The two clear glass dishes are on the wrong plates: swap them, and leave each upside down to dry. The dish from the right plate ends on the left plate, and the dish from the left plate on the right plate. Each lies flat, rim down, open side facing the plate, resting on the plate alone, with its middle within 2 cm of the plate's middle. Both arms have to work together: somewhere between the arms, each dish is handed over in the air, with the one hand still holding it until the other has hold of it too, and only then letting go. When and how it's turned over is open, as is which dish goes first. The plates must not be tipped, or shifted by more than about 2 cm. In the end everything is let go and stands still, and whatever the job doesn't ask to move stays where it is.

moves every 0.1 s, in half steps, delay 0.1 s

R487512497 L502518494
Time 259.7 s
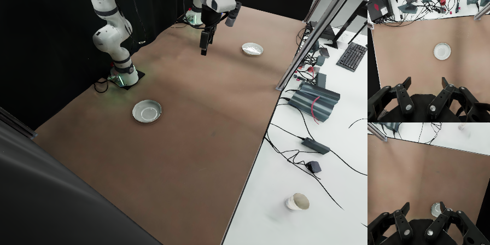C556 R525606416500600499465499406088e421551475 L648599630505600504446506416088e553549701

R472522496 L504534488
R445544493500504500500 L508568473
R419558487498508499500 L512594461
R384578486500514497460 L512630449497498500460
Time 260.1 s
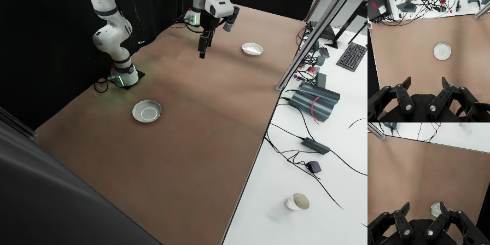C556 R522611415499600500464500407088e420550476 L649605628504600505446506416088e553549700

R359590486498520496460 L513654441496496502460
R342604491498522496460 L514670437498496503460
R334610495498526496460 L512676436498496503461
R334616498497528498474 L513676434496496502477
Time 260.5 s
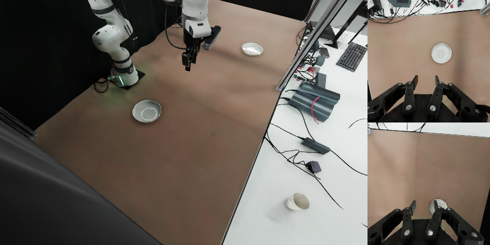C556 R505625410498600501455500411052e410548480 L651628621503600504446505416051e558551696

R338616496495528496482 L515674435496496502483
R344618495495530496494 L514674440496496502500
R348618496495530496500 L515672441496496502500
R352618494494530498500 L516670444
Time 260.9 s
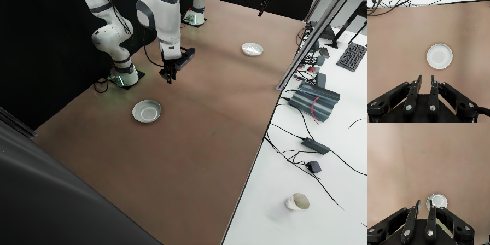C556 R483644408499600502443501418030e398547485 L653656612501600503447503415031e567557689

R355620494494530498500 L515668445497496500500
R361620493494530498500 L514654453
R364622493495530496500 L515640461
R371622493497528498500 L516614469
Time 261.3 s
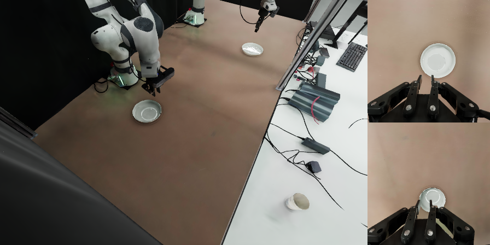C556 R461665405499600502432501427030e393547488 L654683605498600501448500415031e577565681

R379622492497526498500 L520594475
R398618491496518499500 L520568480
R413616488497510500500 L522550484
R436606488 L521526489
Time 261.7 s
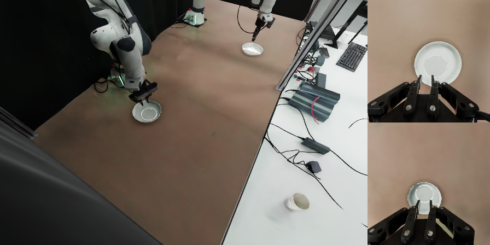C556 R444683405501600501423502436030e393547485 L653699602497600500448499414031e582572677

R450596486 L520508490
R469578488 L519498492
R482562491 L518494494
R492538494 L514496495
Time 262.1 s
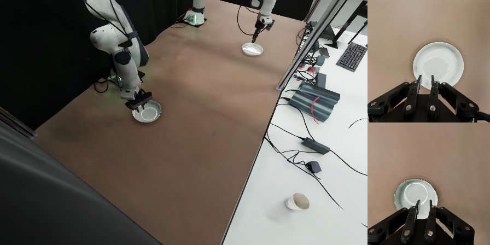C556 R436697404500600501422500437030e400547477 L655701602498600501448500414031e584574675

R496518495 L508500499
R501504496 L504502501
R504496495 L502504501
R505496494
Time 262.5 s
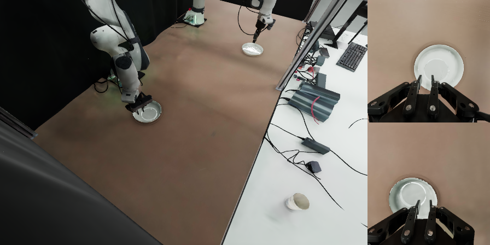C556 R435701404499600501422500437030e403548473 L656700601500600501448501414031e583574675

R505496494
R504496495
R502496497
R503498500
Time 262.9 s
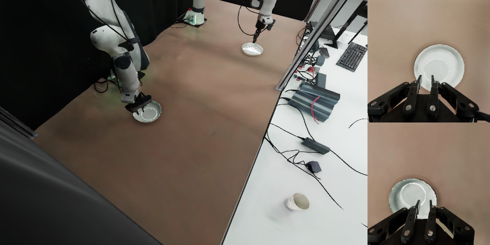C556 R435701403500600501422500437030e403548473 L656701601500600501449501414031e584574675

R503498500
hold
hold
hold
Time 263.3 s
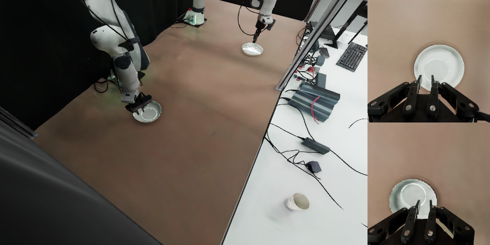C556 R436701403500600501423501437030e403548473 L656701601500600501449501414031e584574675

hold
R505508494 L513504503
R511516486 L526510502
R511530483 L530524503
R508544483 L530536503
R501552486 L522542502
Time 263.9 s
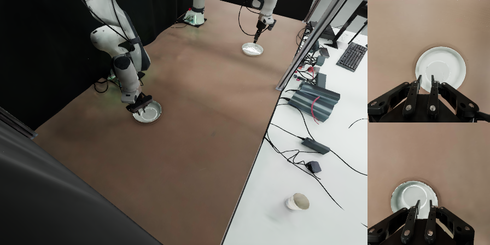C556 R437701402502600500422502437030e405548472 L659702602501600501449502414031e585575674

R499556489 L513542500
R496552492 L508538499
R499546494 L506532499
R502540497 L506526499
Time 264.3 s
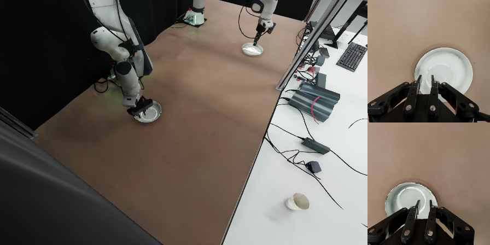C556 R437707401502600500422502437030e410550467 L660708602500600502450502414031e587579673

R504538498 L506522502
R503534500 L506520502
R500534500 L505520504
R500530500 L503518502
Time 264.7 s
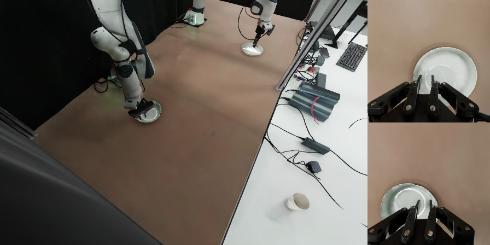C556 R438711401501600500422501437030e414552463 L660712602500600502450502414031e588581672

R497528500 L502516504
R497524500 L502512504
R496522499 L502510504
R496518499500500503470 L502506504499502502470
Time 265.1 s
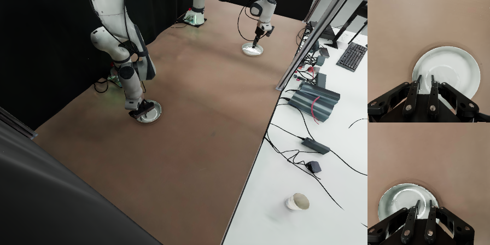C556 R438713401501600500423501437030e416553462 L660714602500600502449502414031e589582671

R497516498500500503470 L502504504499502502470
R497514498500500503471 L502502504499502502472
R497514498502500501486 L502504504499502502488
R497514500502500501495 L501504506499502502495
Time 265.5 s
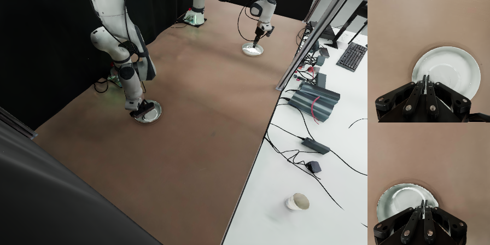C556 R438713401501600500423501437005e417553461 L660714602500600501449501414005e589582671

R496514499502500501495 L499504504
R496514499500500503495 L499504504
R496514499 L499504504
R496514499 L498504503
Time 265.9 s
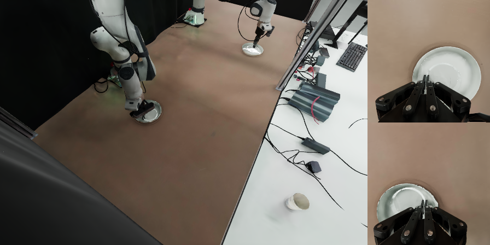C556 R438713401501600500423501437004e417553461 L660714602500600501449501414005e589582671

R496514499 L496504502
R496514499 L494504501
R496498502 L492488504
R495482504 L489472504
R495458504 L489448504
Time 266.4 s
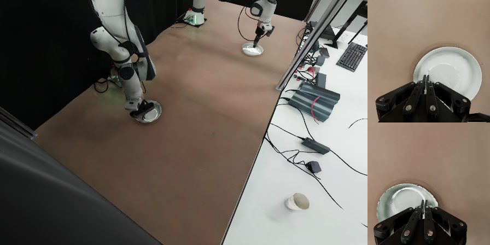C556 R438713401501600500423501436004e416553461 L661714602500600501449501414005e589582672

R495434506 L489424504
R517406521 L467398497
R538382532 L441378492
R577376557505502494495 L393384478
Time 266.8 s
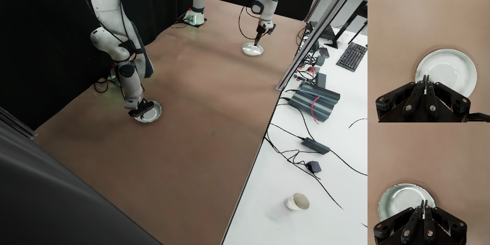C556 R437708399498600499424498435004e412551465 L661708602501600500448501414004e588579673

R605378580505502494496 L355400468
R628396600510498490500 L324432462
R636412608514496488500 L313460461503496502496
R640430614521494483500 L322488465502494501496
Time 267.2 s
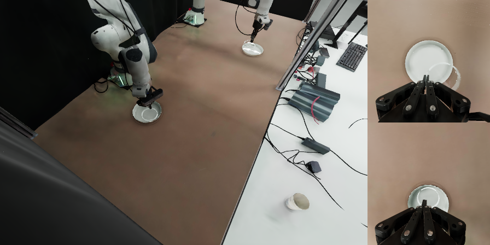C556 R454692408503600502424504435000e402547477 L644698595500600500447500415004e580571674

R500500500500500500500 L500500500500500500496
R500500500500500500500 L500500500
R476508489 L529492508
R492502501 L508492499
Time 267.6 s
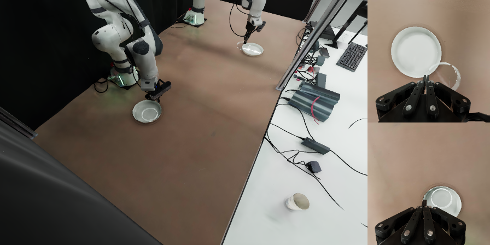C556 R463688414507600506426509434000e400547480 L634700592499600501446501416004e575569673

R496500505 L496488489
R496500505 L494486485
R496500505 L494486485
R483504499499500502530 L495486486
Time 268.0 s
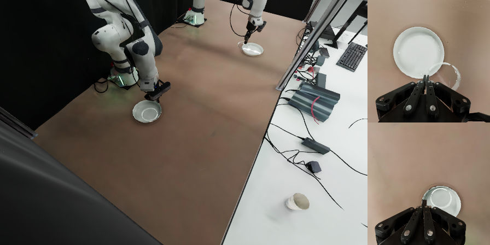C556 R462688414507600506426509434000e400547480 L635700593499600501446501416004e576569674

R468508493499500502530 L496488489
R437514476495502504529 L498488493
R410520463492502504517 L501490498
R390528455489504507500 L500492503
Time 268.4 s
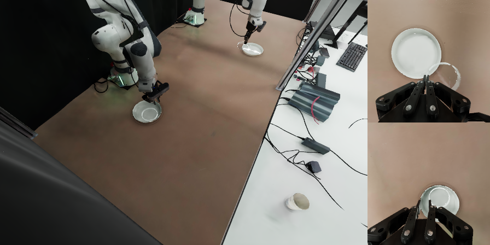C556 R459689412506600505425508434028e399547480 L634699591499600501446500416004e576569673

R383532455488504506500 L501494506
R395536462488504506500 L498496506
R411538468491502505500 L496496505
R436538478494500505500 L495496504
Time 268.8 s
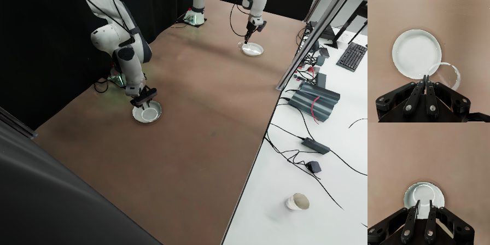C556 R443693405504600499423503437030e398547479 L634699591500600501446500416004e576569673

R457538484496500505500 L495496504
R473530489 L495496504
R482520494 L496498505
R488512496 L495500506
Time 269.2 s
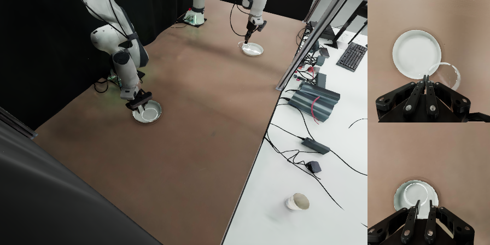C556 R437698403503600498422501437030e400547476 L634698591500600500446500416004e575569673

R491504495 L495500506
R492502497 L496502505
R494500495 L496500505
R492500497
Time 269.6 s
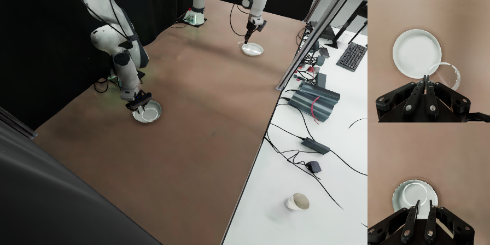C556 R437699403503600498422501437030e400548475 L634698591500600501446500416004e575568673

R494502498
R496502499
hold
hold
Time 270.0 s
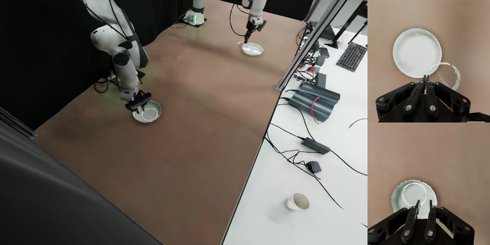C556 R436698403502600497423500437030e400548475 L634698592500600501446500416004e575568674

hold
R502514494500506500500
R505526486500510500500
R507540488500516500500
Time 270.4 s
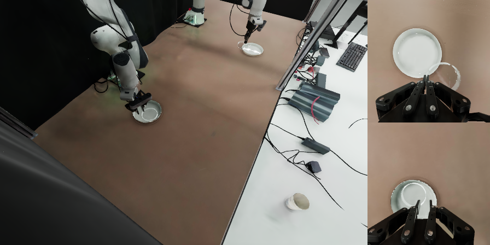C556 R436699402502600497422500437030e401548474 L634698592500600501446500416004e575568674

R509550489501518498500
R512550491503514500500
R515546494502508501500
R519538495
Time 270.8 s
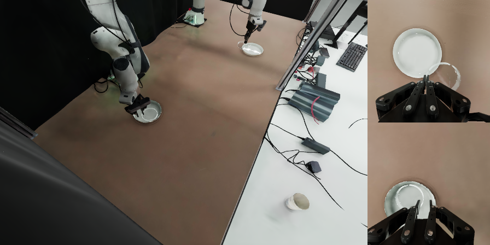C556 R435705401502600496418500443030e407549469 L634698592500600501446500416004e575568674

R522532494
R522528497
R521524499
R518522499
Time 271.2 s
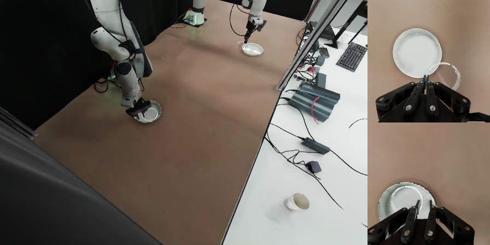C556 R435710401501600496418499443030e413551464 L634698592500600501446500416004e575568674

R517520498
R514518498
R514516498
R511512499
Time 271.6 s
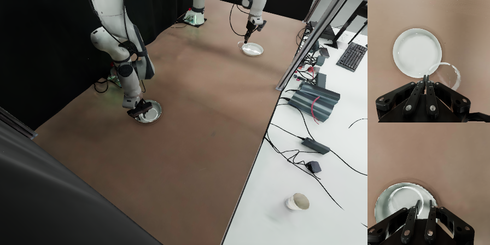C556 R436713401501600496418499443030e416553462 L634698592500600501446500416004e575568674

R508512499
R507512498501502498470
R507512498501502498470
R507512498503502500471
